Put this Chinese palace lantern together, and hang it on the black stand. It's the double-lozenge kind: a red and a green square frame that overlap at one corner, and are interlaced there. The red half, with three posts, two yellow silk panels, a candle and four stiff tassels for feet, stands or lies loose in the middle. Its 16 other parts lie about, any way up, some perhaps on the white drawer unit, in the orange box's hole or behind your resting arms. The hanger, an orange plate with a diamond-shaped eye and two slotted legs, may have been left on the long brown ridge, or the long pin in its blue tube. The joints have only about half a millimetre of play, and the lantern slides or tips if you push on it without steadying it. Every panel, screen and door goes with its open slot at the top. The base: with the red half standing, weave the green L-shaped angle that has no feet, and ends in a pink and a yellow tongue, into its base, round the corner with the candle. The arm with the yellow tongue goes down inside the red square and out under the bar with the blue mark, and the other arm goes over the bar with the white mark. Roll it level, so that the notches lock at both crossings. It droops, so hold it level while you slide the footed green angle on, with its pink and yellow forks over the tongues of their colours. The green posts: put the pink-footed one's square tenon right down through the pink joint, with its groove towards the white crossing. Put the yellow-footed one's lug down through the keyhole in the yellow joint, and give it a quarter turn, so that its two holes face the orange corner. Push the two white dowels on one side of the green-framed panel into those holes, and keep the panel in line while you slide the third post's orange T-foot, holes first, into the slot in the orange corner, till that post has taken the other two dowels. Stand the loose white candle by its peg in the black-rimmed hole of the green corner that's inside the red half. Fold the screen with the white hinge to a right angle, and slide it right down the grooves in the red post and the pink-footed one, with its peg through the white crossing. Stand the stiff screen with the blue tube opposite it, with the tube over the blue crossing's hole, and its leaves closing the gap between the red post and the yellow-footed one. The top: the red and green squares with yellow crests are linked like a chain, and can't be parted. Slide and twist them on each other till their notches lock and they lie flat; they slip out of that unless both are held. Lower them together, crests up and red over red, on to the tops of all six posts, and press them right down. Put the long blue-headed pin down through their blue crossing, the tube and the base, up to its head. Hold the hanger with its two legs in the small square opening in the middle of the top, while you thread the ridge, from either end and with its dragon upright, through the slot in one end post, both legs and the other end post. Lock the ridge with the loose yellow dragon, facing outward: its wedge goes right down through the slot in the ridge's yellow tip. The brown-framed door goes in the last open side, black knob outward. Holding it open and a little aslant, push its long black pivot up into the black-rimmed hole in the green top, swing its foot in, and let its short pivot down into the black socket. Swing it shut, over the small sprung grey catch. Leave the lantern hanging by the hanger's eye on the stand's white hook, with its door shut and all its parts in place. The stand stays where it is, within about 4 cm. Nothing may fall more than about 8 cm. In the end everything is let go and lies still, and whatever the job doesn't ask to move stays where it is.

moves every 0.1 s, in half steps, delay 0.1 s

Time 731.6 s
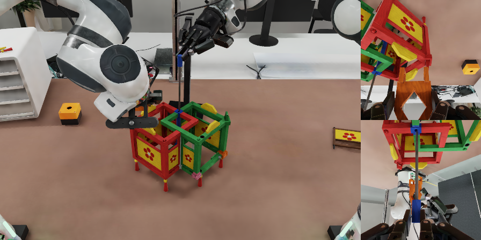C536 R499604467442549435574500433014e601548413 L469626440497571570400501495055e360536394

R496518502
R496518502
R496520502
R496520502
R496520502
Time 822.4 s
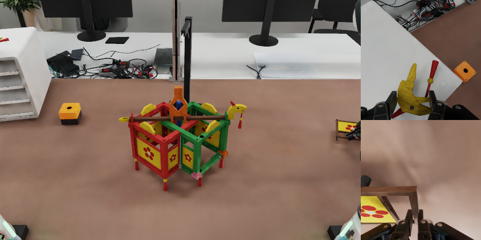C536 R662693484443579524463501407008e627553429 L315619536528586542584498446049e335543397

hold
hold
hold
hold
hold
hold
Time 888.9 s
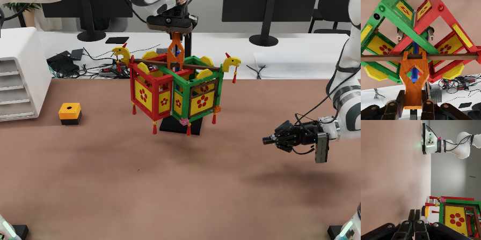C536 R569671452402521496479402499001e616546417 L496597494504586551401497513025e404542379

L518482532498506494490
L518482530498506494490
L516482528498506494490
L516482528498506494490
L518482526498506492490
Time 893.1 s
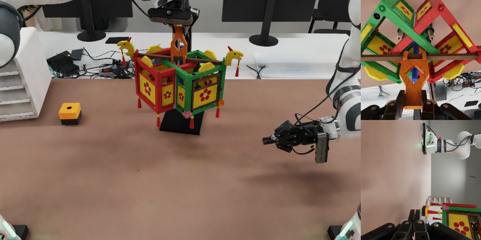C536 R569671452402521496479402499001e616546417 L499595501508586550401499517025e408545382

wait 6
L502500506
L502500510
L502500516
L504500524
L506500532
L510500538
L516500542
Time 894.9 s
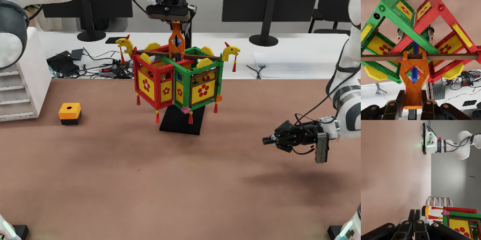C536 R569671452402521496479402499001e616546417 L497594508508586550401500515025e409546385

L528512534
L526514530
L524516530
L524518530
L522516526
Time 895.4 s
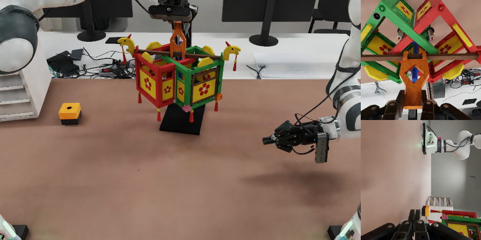C536 R569671452402521496479402499001e616546417 L498595511507586551401499515025e412548387

L522518524e520522526
L522518524e518520526
L522514522
L516508522
L514502522
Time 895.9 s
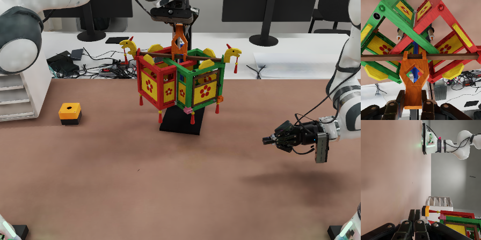C536 R569671452402521496479402499001e616546417 L499597512508586550401500516025e413549389

L514502520
L514502520
L514502520
L512504518
L510504514
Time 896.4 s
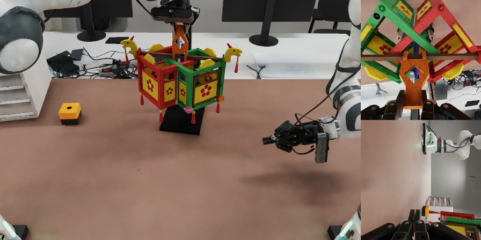C536 R569671452402521496479402499001e616546417 L500597513508586550401500516025e414550389

L506504508
L506502500
L504500496
L500498492
L496498494
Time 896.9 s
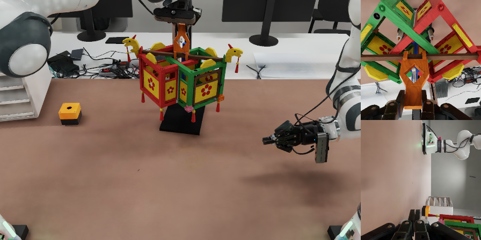C536 R569671452402521496479402499001e616546417 L501598515507586551401498517025e416552391

L494498496
L494500496
L494498498
L494498498
L496498498
L496498496
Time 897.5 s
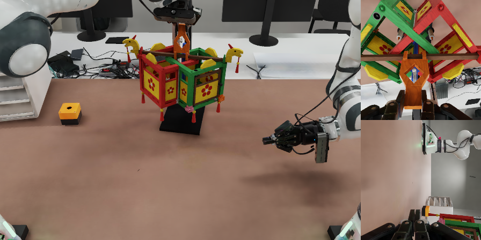C536 R569671452402521496479402499001e616546417 L501598515507586551401499517025e416552391

L498500496
L498500496
L498502496
L500502496
L500502496
L500504496
L500504496
L500504496
L500504496
L500502496
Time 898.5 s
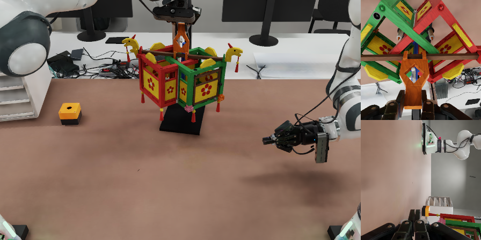C536 R569671452402521496479402499001e616546417 L501597515508586550401499517025e415552391

hold
hold
hold
hold
hold
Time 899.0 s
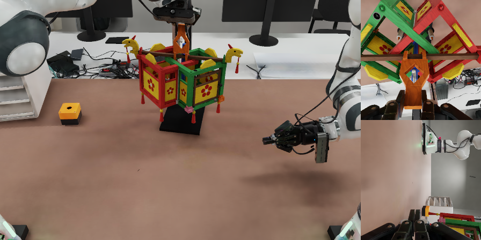C536 R569671452402521496479402499001e616546417 L501598514508586550401499517025e415551391

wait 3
L500504502
L500508504
L500512504
L502512504
L502512504
L504508504
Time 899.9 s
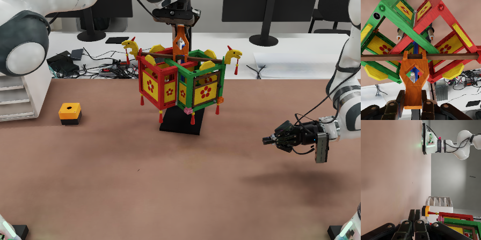C536 R569671452402521496479402499001e616546417 L500599514507587549401499517025e415551390

L504508504
L504506504
L504506506
L502506506
L502506506e494498506
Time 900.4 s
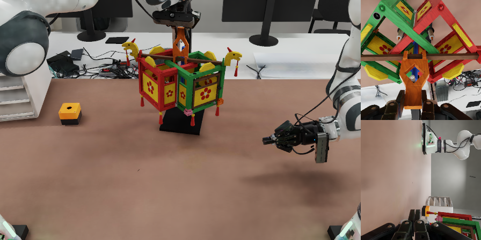C536 R569671452402521496479402499001e616546417 L500601514507587549401499517025e415551390

L504506504
L504506504
L502504504
L500502506
L500502506
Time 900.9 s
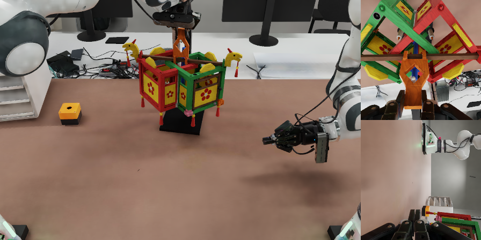C536 R569671452402521496479402499001e616546417 L501601514508587549402499517025e415551390

L500502506
L500502506
L500500504
hold
hold
hold
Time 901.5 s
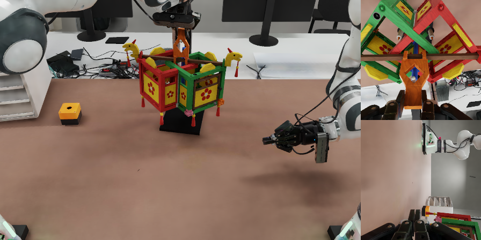C536 R569671452402521496479402499001e616546417 L501601514508586550401499517025e414551391

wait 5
L500502504
L500504504
L500504504
L500506504
L500506504
L500506504
L500506504
L500506504
L500506504
L500506504
L500506504
L500506504
L500506502
L500506502
L500506502
L500506502
L500506502
L500506502500500500514
L500506502500500500512
L500506502500500500512
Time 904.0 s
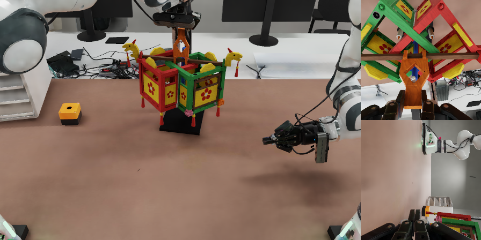C536 R569671452402521496479402499001e616546417 L501601514508586550401499517029e414551391

L496510498498500502505
L494518490496498504500
L494518488496498504500
L494518488496500504500
L496514488
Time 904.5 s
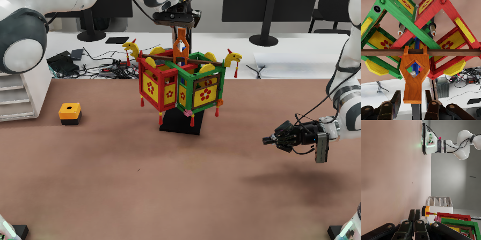C536 R569671452402521496479402499001e616546417 L501601516509585552401500517037e414551391

L498508490
L500504492
hold
hold
hold
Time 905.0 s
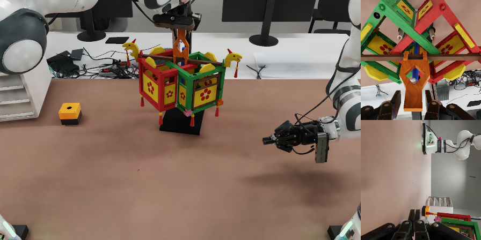C536 R569671452402521496479402499001e616546417 L501602514508586550402499517037e414551391

L498498502
L498498502
L498498502
L498498502
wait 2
L498478488
L496458476
L496440464
L494426456
L494422454
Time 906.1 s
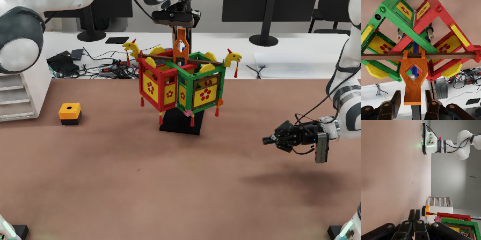C536 R569671452402521496479402499001e616546417 L500598512507586551402498518037e413549389

L494422456
L496444470
L500466482
L502484492
L502494498
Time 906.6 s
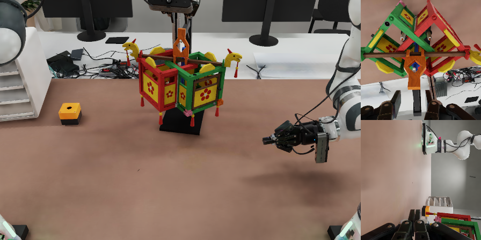C536 R569671452402521496479402499001e616546417 L499588506508586550402499518037e408546387

L504496498
L504494498
L504496500
L502496500
hold
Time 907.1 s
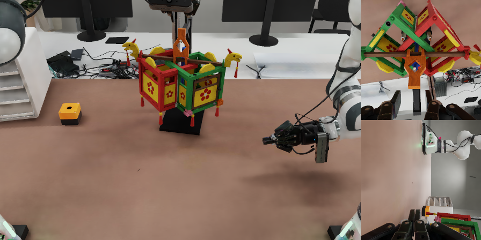C536 R569671452402521496479402499001e616546417 L499587506508586550402499517037e408546387

hold
hold
hold
hold
hold
